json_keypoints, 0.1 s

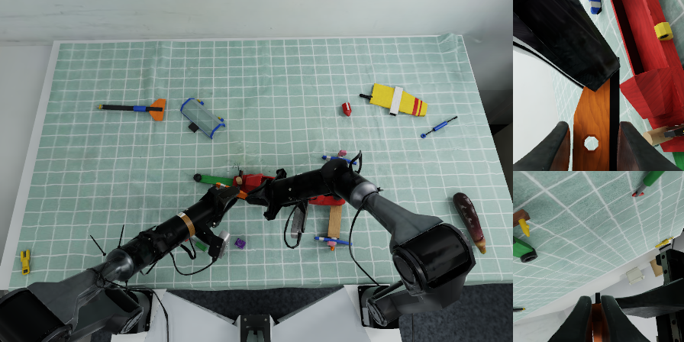R 239 6 127, -2 82 -57, -88 26 40, 6. L 245 52 137, 60 -69 -42, -35 25 -91, 25. Camera 6 0 928, 36 -1 -93, -2 -100 0
{"right": {"points": [241.5, -92.7, 195.1, 250.6, 3.0, 122.0, 228.1, 9.5, 132.3]}, "left": {"points": [173.8, 134.4, 187.0, 237.4, 57.4, 116.7, 253.1, 46.2, 157.6]}}

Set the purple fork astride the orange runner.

{"right": {"points": [241.9, -92.6, 195.3, 248.2, 3.7, 123.3, 230.6, 8.7, 131.3]}, "left": {"points": [173.7, 134.4, 186.8, 234.7, 59.3, 109.5, 255.8, 44.4, 164.7]}}
